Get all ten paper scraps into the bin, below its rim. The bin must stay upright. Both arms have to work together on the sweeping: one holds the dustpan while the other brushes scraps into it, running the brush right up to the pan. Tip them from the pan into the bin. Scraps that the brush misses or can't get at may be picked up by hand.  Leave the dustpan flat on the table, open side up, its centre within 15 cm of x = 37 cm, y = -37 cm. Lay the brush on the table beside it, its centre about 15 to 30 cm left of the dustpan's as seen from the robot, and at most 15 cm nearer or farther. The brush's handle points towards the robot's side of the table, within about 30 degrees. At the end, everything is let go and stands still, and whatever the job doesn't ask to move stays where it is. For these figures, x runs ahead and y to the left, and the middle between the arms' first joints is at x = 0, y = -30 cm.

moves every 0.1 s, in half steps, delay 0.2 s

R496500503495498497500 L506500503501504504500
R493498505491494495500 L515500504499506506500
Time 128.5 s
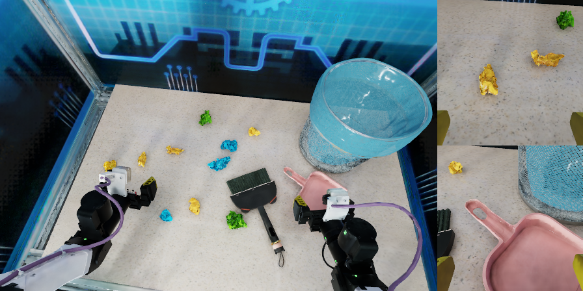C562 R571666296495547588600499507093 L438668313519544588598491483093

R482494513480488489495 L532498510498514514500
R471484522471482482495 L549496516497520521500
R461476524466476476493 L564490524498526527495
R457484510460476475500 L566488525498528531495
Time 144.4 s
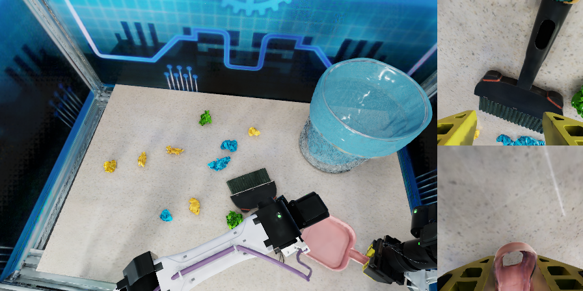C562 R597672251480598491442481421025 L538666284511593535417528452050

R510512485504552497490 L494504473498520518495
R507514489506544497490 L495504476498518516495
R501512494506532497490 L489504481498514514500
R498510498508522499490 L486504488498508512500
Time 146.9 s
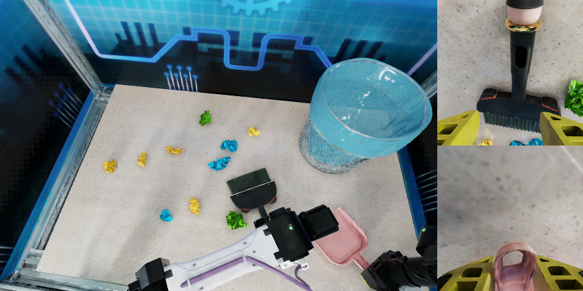C562 R600680247481598499416483449025 L538667278507594532408518466045

R500492500 L513550494
R500470500500500500506 L522544497503498490500
R500454500500500500506 L527530502504498485500
R500448500 L527514506504496485500
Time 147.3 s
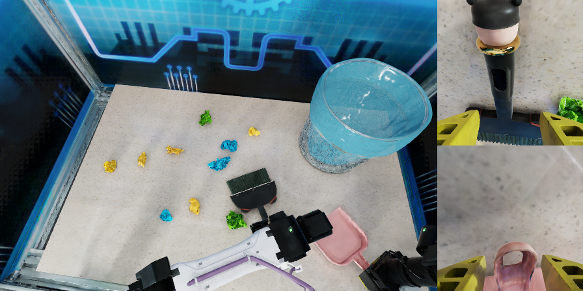C562 R600680247481598499416483449043 L536676276501595530406511467045

R500448502500500500507 L528498510506496483500
R498456498498500502507 L525492509504496485500
R497460496 L519496505502496488500
R497464496 L515494506503496490500
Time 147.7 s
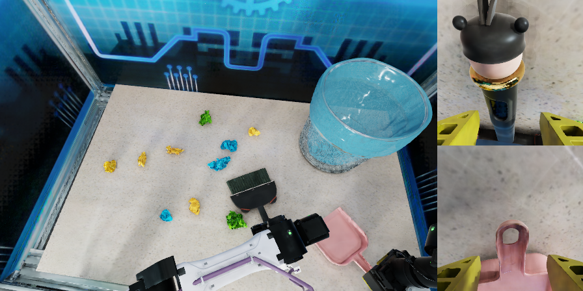C562 R601674248482598501415485449052 L537681276503595531406513467045

R498466498498498502500 L513496504503496490500
R498468498 L513496504503496492500
R498468500 L513494504503496492500
R500468500 L515492506503496490500
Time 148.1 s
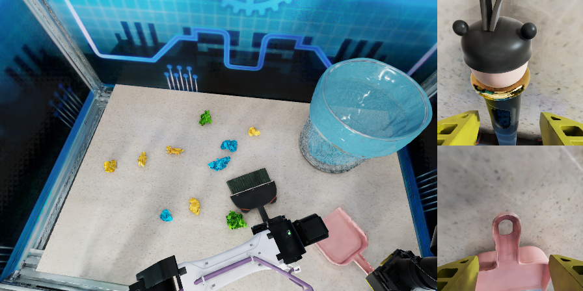C562 R601670247482598500415484449053 L538683276503595531407514467045

R500474502 L515492506503496490500
R500480502 L513492504503496490500
R498484500 L513490504503496492500
R500486502 L511488505503496492500
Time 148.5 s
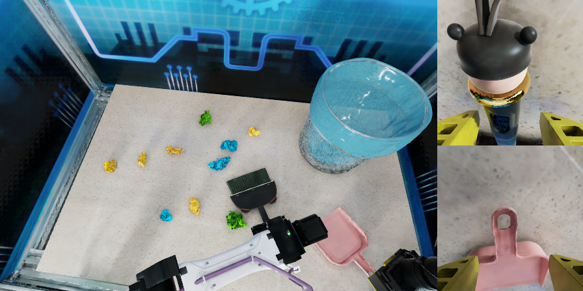C562 R601668247481598500415484449053 L538683276504595531407514467045

R500486502 L513484504503496492500
R501488504 L513484504503496490500
R500494502 L512484502501496492500
R498498500 L510484503501498492500
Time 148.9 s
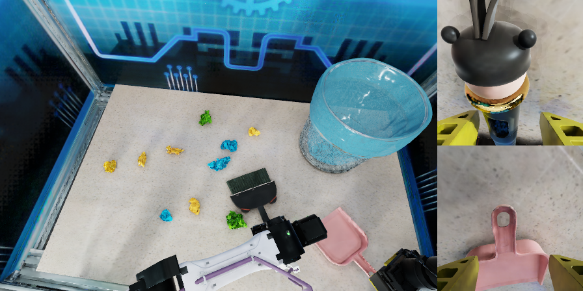C562 R601666247481598500415484449053 L538684276503595531407514467045

L506484503501498494500
L506484501
L504484501
L502486500
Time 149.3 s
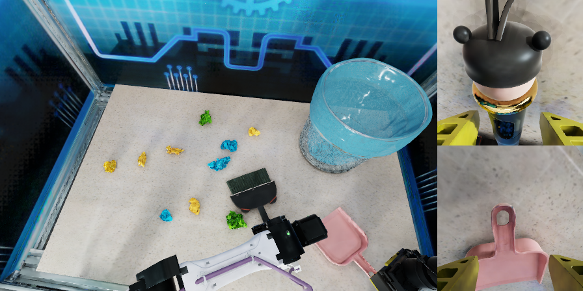C562 R601666247481598499416483449053 L539684276505595532407516466045

L500490500
L500494500
hold
L498504498
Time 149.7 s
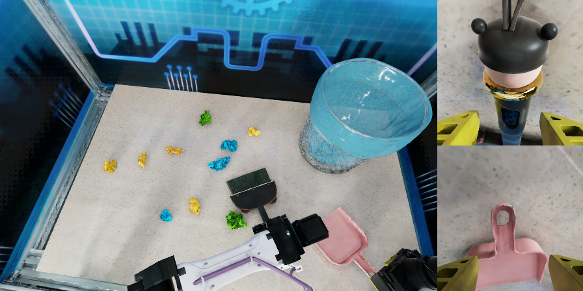C562 R601666247481598499416483449053 L539682276506594532408518466045

L498506498
L498506498
L498506498
L498504500
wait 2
R502492500505486495500 L500508500
R504482499511476492500 L500512500
R506482499517464490500 L500512500
R508488499518456487500 L500510500
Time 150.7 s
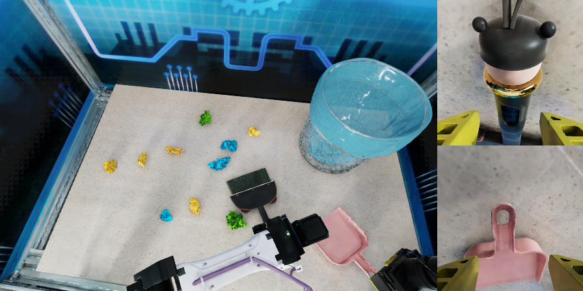C562 R601665247481598500417484446053 L539682276506594532408518466045

R508498499518450485500 L502506500
R508506499518448483500 L502504500
R512512500518448483500 L502504500
R517510504522446481500 L502504500
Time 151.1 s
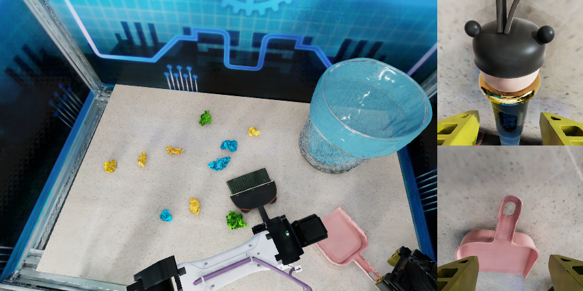C562 R601662247485599505427493432053 L539683276506595532408518466045

R521510507523446479500 L502504500
R519508509523446479500 L502504500
R520506511525446478500
R518508514525446478500 L500504500
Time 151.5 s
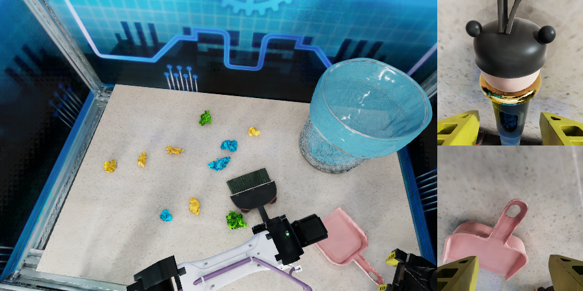C562 R601662246490599511450504414053 L539683276506594532408518466045

R518508514527446478500
R518506516527446478500
R521504517527446478500
R519504520527446476500
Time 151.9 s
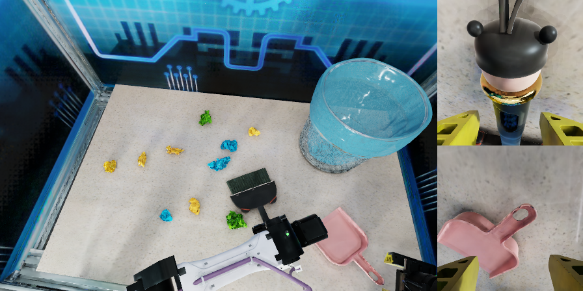C562 R601662245493598518471515406053 L539683276506594532408518466045

R519504520529444476500
R517504518529444476500
R517502520529444474500
R517502522529444474500
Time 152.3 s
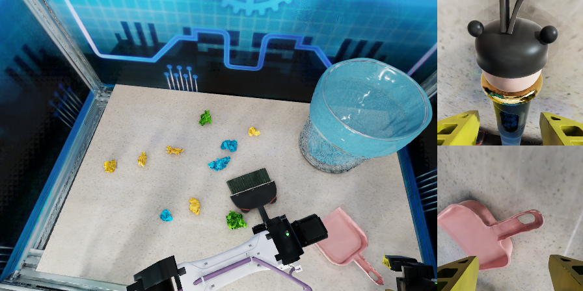C562 R601662245494596526496525403053 L539683276507594532408518466045

R517502522528444472500
R517502522530446472500
R515500522530444472500
R515498522530444472500
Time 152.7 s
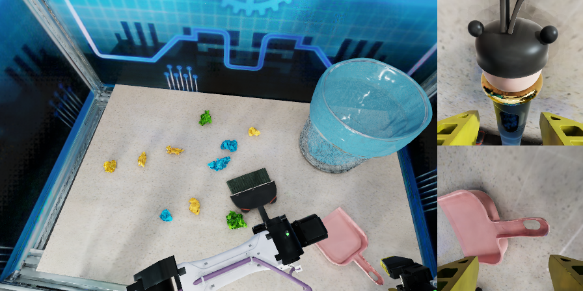C562 R602662245493594534523534409053 L539683276507594532408518466045

R515498524532444471500
R515500522532444469500
R513500522532444469500
R513498522532444469500
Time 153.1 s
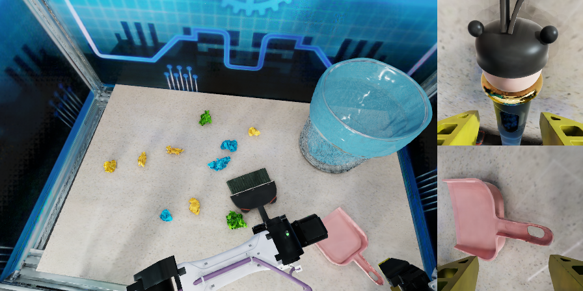C562 R602662245491590543550541424054 L539683276507594532408518466045

R511498525534444469500
R511498523534446469500
R509500523534446469500
R509498521534446467500
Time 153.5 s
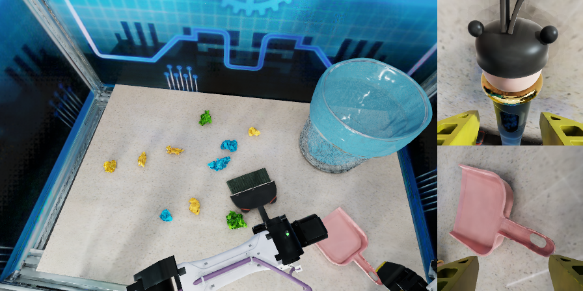C562 R602662245488586550571543443054 L539683276507594532408518466045

R509500521534444467500
R507502519534446469500
R505506520532446471500
R502508518532446471500
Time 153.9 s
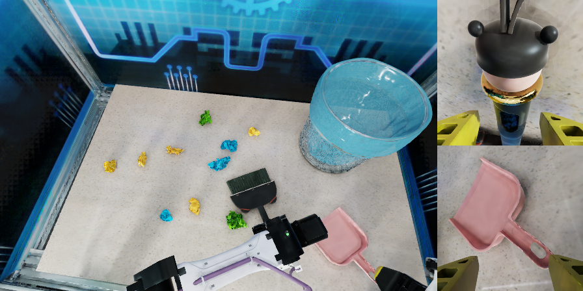C562 R602661246485581557586539468054 L539683276507594532408518466045

R502508518532446471505
R500508516532446471505
R498508514532446471500
R496506515532448471500
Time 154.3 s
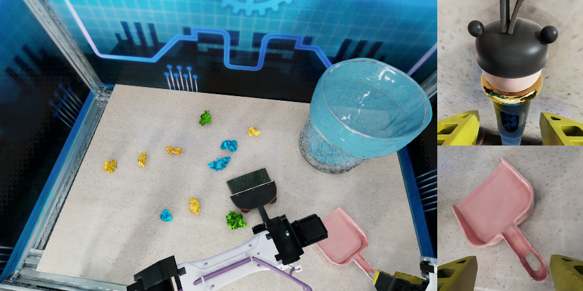C562 R602662247479576561595530495057 L539683276507594532408518466045

R494504513533448473500
R491504511533450475500
R491504509531454478500
R491500509530458480500
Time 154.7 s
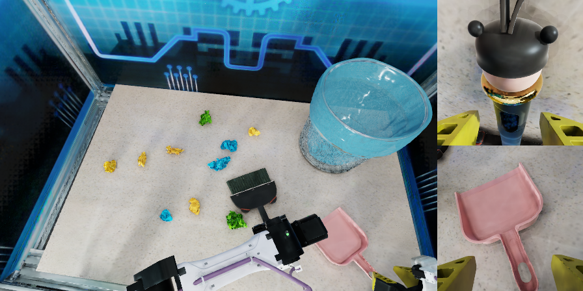C562 R602663248473572564596516522058 L539683276507594532408518466045

R493498509524468487500
R495496509519478493500
R499494508514488498500
R501492508512494500500
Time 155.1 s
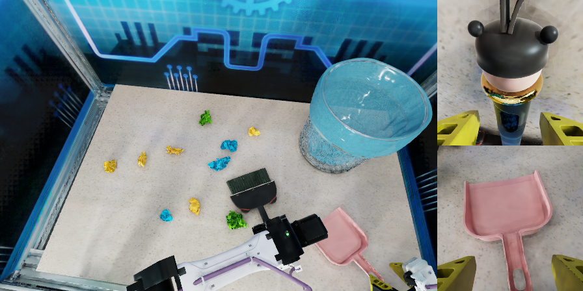C562 R600664248468568565591504541058 L539683276507594532408518466045

R501494508508498503500
R501494508509500505500
R501496506506500503500
R501496504
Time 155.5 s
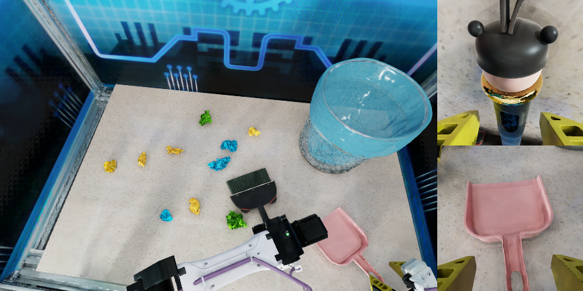C562 R600663249466567566589500545058 L539683276507594532408518466045

R501498504
hold
hold
hold
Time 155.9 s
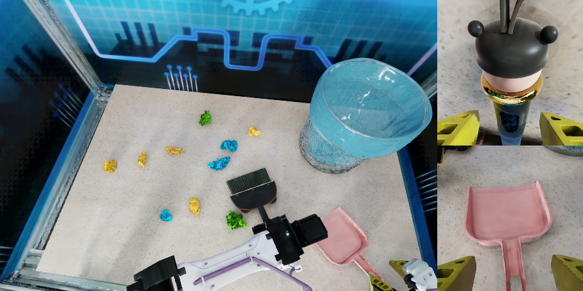C562 R600663249465564568589500545058 L539683276507594532408518466045

hold
L500502500500500500460
L500502500500500500460
L500502500500500500476
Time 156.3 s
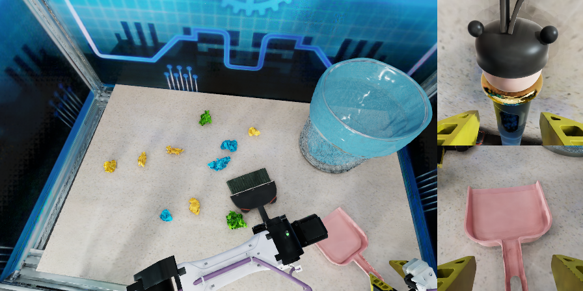C562 R600663249465564568589500545058 L539683276507594532408518466035

L500502500500500500478
L500502500500500500478
L500502500500500500478
R504510499 L500490500
R504520501 L500478500
R504542501 L500458500
R502556502 L502442500
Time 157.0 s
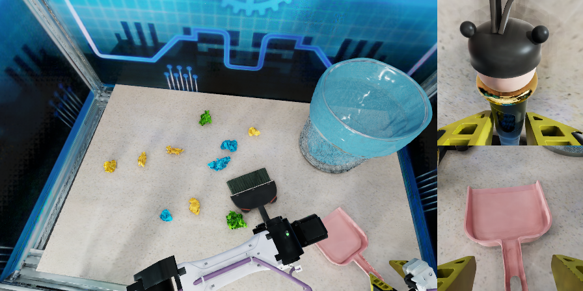C562 R600663249465564568589500545058 L539683276507594532408518466023

R498552498 L502440500
R500546500 L498448500
R502540500 L494462499
R498542498 L494468497
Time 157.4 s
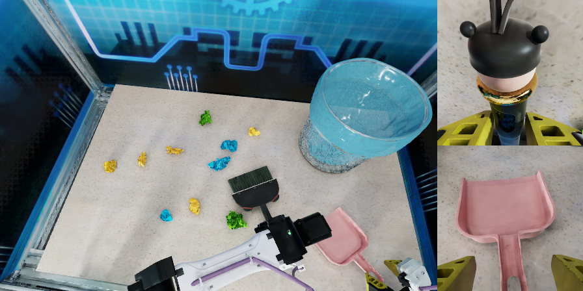C562 R601669250465564568589501545058 L540679277507594533408519466023

R495534497 L498468498
R495530497 L500468500
R495526497 L502468500
R494528497 L502468502
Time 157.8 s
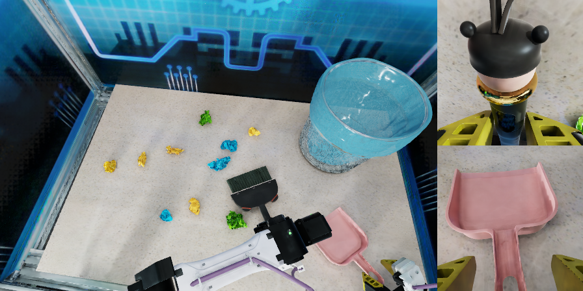C562 R602674250465564568589500545058 L539678276506595532408517466023

R494526497 L502472502
R493526495 L500482500
R491524495 L498488498
R489520495 L500490500
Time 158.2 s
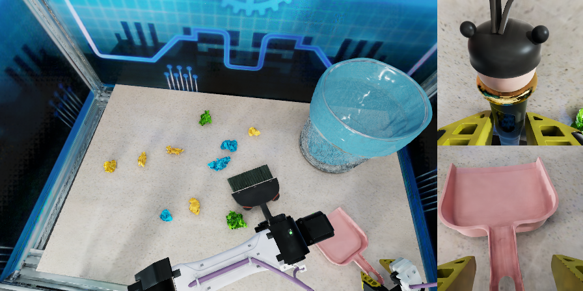C562 R602676250466564569589499545058 L540676277507594532408518466023

R489516495 L502490502
R491512495 L504490501
R489512493 L502492502
R489512493 L502492502
